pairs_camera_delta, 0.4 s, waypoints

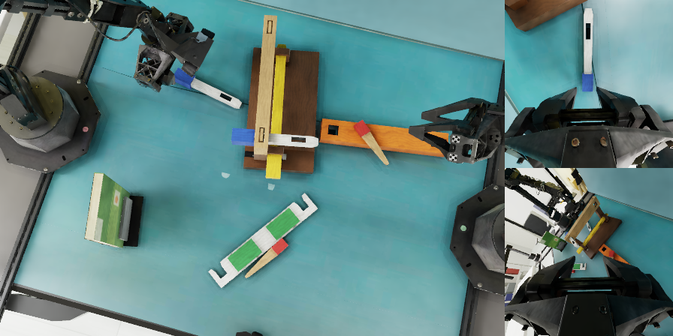R 278 -75 807, -83 -22 51, 55 -44 71, 62. L -152 -200 1020, 21 31 93, -43 88 -20, 43. Camera 979, 0 -23 -97

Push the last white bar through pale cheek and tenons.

R: position x=+0 y=+0 z=+0 grip=+1 | L: position x=+4 y=+8 z=+16 rotation rx=+0.0 ry=+0.2 rz=+0.6 grip=+1
